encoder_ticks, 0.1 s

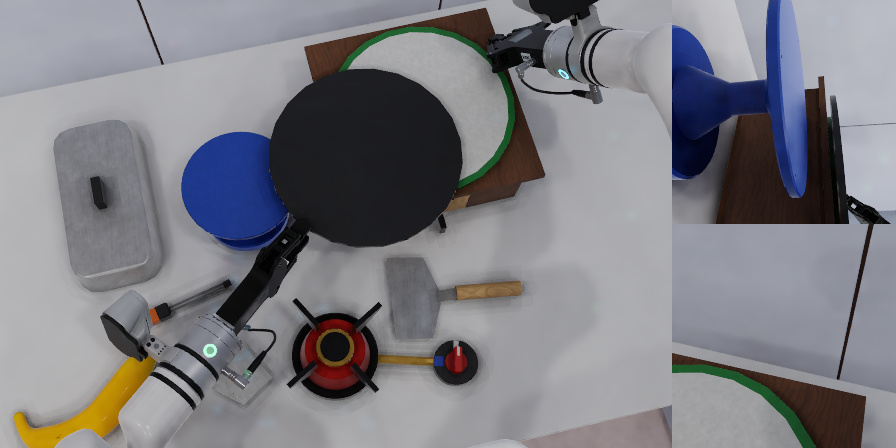R joints 49 101 -59 -32 -138 -52 137, 588 -301 127, 61 20 -77, 31 -95 -1, 0. L joints -9 -122 110 52 40 39 -133, 407 -7 129, 64 -75 -18, 11 -14 98, 26. Camera 109 27 1024, 32 -8 -94, -25 -97 0
2601,3199,1382,1684,476,1460,3604,0,1947,663,3304,2637,2501,2495,536,26

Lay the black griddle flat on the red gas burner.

2601,3199,1382,1684,476,1460,3604,0,1920,645,3290,2603,2495,2502,549,26
